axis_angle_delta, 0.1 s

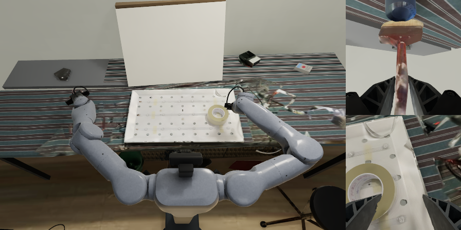R 492 -315 151, 45 -12 -88, -26 -97 0, 53. L 624 682 176, 73 57 -37, -62 79 0, 17. Camera -164 27 1131, 54 2 -84, 0 -100 -3

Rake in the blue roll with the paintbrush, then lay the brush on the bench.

right position: 0.0 0.0 0.0; rotation: 0.96 0.14 0.24 0.1
left position: -3.0 -2.4 -0.5; rotation: -0.84 0.35 -0.42 1.2; gripper: 0.0
